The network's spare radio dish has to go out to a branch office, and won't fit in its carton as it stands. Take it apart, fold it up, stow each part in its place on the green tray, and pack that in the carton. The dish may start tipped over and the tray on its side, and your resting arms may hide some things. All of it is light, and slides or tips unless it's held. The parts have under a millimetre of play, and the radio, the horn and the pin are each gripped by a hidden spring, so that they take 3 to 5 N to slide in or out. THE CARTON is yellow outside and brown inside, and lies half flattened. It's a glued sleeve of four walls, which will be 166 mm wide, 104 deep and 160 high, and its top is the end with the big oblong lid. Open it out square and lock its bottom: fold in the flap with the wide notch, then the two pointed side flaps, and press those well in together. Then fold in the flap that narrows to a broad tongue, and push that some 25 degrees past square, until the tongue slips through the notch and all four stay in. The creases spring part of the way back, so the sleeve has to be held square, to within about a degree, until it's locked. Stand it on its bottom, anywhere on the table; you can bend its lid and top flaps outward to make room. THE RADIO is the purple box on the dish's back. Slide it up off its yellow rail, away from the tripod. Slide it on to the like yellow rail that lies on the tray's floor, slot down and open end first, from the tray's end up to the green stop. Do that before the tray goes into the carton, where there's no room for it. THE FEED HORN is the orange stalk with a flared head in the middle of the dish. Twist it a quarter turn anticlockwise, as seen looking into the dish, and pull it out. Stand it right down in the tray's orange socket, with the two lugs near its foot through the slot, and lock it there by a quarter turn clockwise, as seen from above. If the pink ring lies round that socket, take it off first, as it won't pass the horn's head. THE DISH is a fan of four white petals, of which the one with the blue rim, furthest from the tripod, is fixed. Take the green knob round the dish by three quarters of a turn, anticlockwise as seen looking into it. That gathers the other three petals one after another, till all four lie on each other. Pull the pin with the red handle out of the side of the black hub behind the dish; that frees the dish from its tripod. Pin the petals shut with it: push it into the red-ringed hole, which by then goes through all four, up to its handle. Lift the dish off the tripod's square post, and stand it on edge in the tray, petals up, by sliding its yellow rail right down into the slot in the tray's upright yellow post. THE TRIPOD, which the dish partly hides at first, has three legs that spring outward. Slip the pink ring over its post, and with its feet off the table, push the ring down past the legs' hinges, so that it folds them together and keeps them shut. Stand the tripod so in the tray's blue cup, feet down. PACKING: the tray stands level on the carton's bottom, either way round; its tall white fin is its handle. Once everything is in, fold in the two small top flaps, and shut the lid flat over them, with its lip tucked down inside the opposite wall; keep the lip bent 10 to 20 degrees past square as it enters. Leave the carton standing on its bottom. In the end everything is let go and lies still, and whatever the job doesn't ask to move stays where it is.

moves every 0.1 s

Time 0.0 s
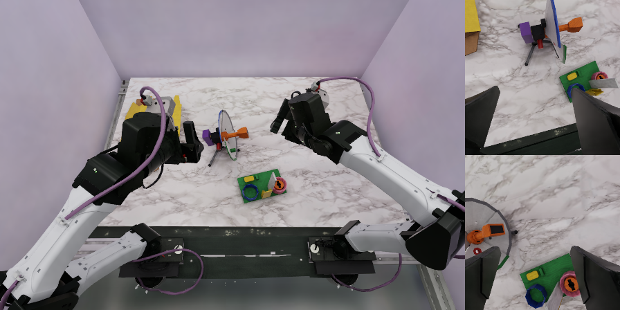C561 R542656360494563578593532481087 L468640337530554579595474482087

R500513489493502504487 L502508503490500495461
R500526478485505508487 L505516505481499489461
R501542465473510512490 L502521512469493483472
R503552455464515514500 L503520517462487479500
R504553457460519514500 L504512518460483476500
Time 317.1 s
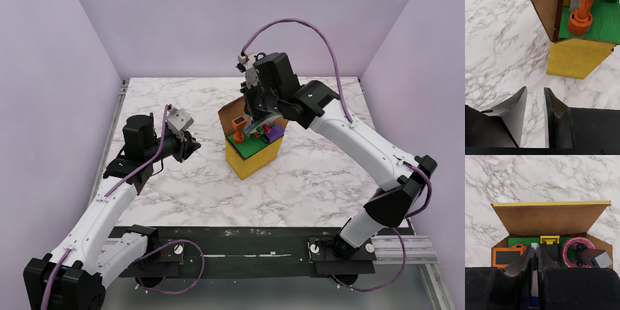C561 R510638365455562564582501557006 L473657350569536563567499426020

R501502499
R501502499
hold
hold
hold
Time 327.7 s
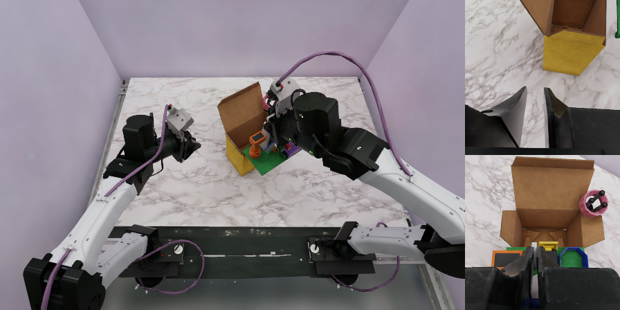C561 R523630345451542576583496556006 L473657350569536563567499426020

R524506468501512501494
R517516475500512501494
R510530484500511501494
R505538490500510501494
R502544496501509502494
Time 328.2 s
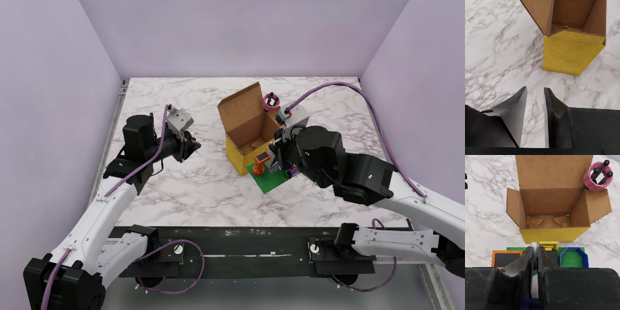C561 R526638334455542579586497551006 L473657350569536563567499426020

R499542500502508504494
R499526504503507505494
R499524505503506504494
R500525504503506504494
R501526503502505502494
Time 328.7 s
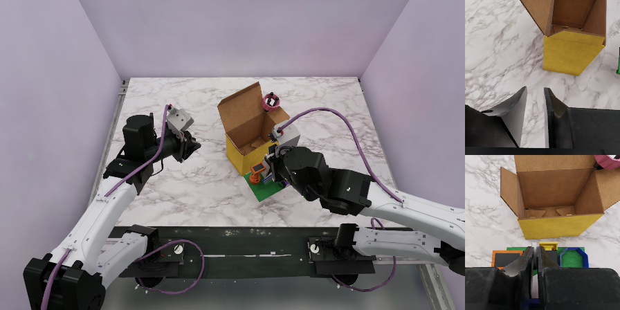C561 R525652332457542580588498548006 L473657350569536563567499426020

R503535502501504500494
R504536503501504499494
R504534503502504500494
R505534503501504499494
R505530505501504500494
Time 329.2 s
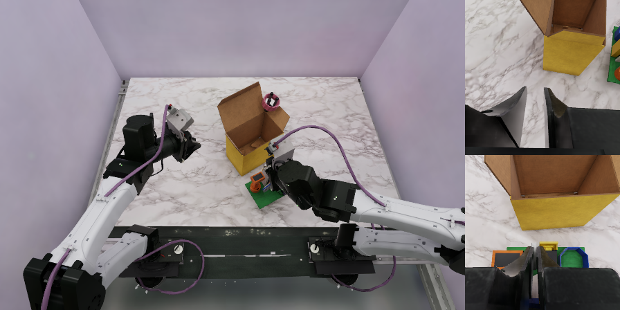C561 R526665331458544580588496548006 L473657350569536563567499426020

R504527506502504500494
R505525506501504500494
R504522505501504499494
R504517506501504500494
R504515505502504500494
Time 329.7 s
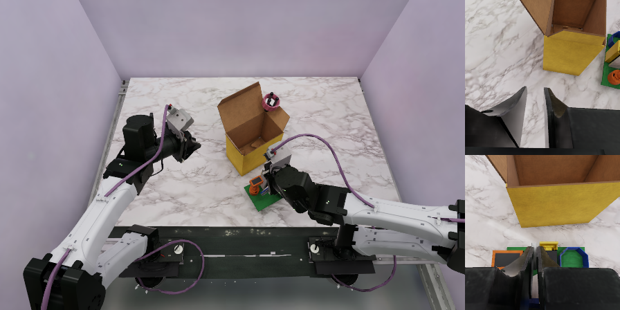C561 R525673332458543580588497548006 L473657350569536563567499426020

R505515505501504499494
R506515504501504499494
R506516505501504498494
R507516504501504499494
R507514504501504498494
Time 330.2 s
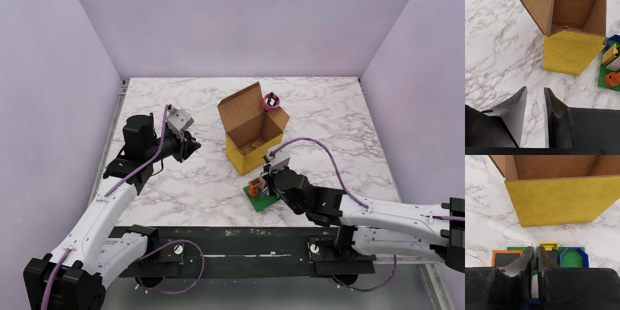C561 R525676332458543580588497548006 L473657350569536563567499426020

R508511504501504498494
R507508505501504498494
R508507505501504498494
R508508504501504498494
R508509504501504498494
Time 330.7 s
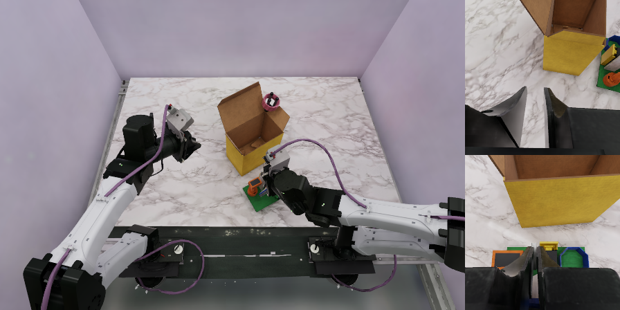C561 R525677332458542581588497547006 L473657350569536563567499426020

R507508503500503497494
R505505503500502498494
R505505502
R505505502
R505505501
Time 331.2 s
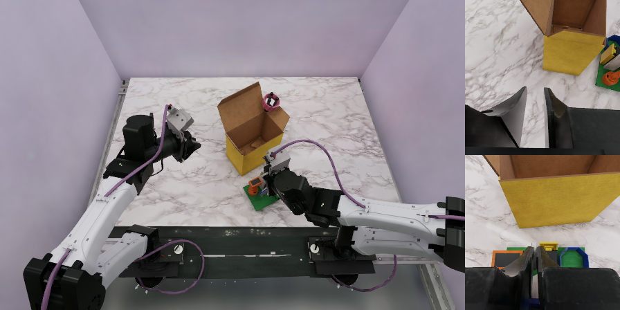C561 R525677333459541582589497546006 L473657350569536563567499426020

R505505500
R504505500
R504505499
R504505499
R504505499
R504505499
R504505499
R503505499
R503505499
R503505499
R503505499
R502503499500500498494
R502500500500500499494
R503502500499500498514
R505504499499500497513
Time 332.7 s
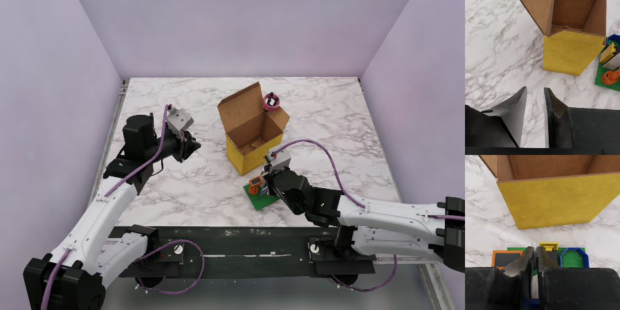C561 R526677333461541582590497544012 L473657350569536563567499426020

R506499496498500496512
R504495491497498495500
R503486488497497495500
R502478488497497496500
R499473488496494495540
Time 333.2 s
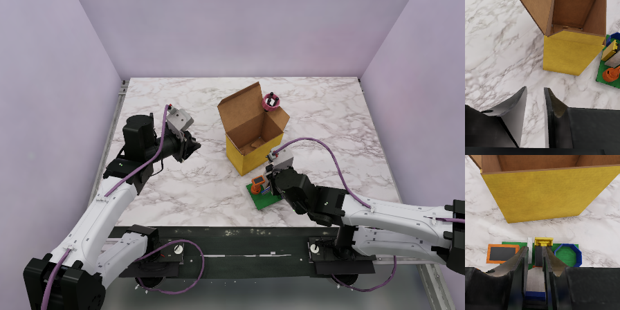C561 R530676332465546582590491543023 L473657350569536563567499426020

R496470489495491495540
R495465499490486490540
R494463508484480486520
R495457528479479487516
R494459538477478490507
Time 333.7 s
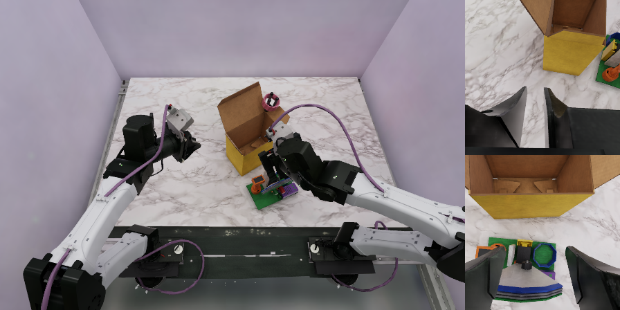C561 R534664341470561574586483549075 L473657350569536563567499426020

R495462548479480495500
R495463554482483501500
R494463559487486505500
R493462563492489508500
R490467554495489509500
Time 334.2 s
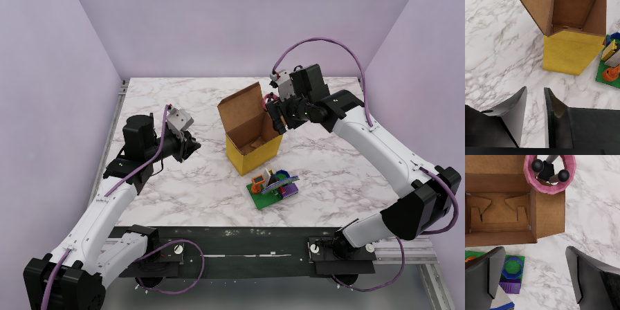C561 R541654370473575560584488553076 L473657350569536563567499426020

R487471545497489509500
R484476529498489508500
R481478520499489508500
R480481507501490508500
R480482501501491508500
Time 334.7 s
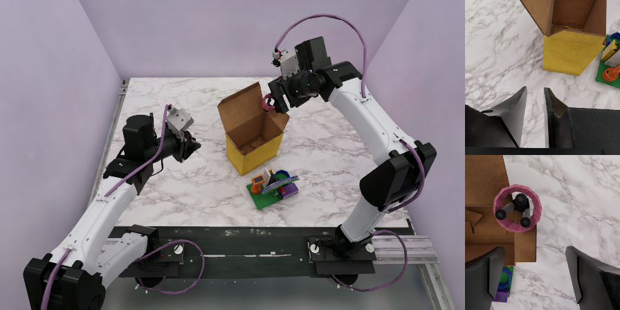C561 R543651382470577556582491556076 L473657350569536563567499426020

R480482497502492508500
R480482498503493508500
R481481500503494508500
R481480501504494508500
R482481501504494507500
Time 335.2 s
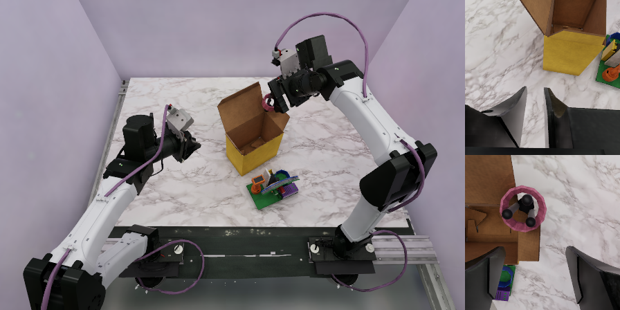C561 R542650382467577555581493558076 L473657350569536563567499426020

R485487500503495506500
R490494500501497504500
R493497500
R496497501
R497498502
